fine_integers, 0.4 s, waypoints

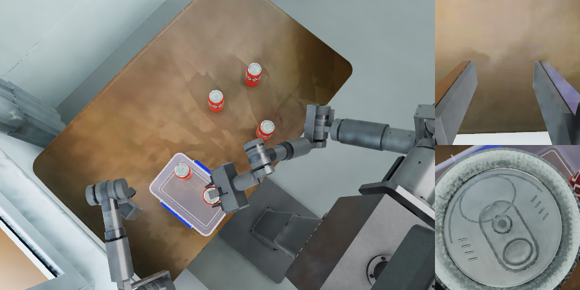R 381 90 208, 28 46 -84, 86 -51 0, 65. L 600 298 151, -10 0 -100, -99 -3 10, 33. Camera 337 107 1316, 13 -15 -98, -78 -63 0
38100,9000,20839,-24121,-13745,-7059,6508,59956,29767,15128,22033,-21445,-1103,3263

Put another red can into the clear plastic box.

37790,8579,11578,-24259,-13776,-6791,2399,59939,29322,15265,21984,-21484,-1059,3226
